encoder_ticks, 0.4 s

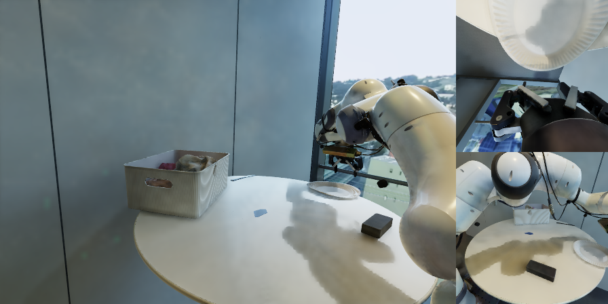R joints -35 45 -29 -67 11 124 32, 456 -677 62, 0 -31 -95, 100 0 0, 87. Camera 35 477 339, 74 -65 -16, -66 -75 3
1651,2559,1721,1287,2168,3454,2407,87

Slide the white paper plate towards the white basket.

1644,2605,1735,1282,2182,3506,2397,87
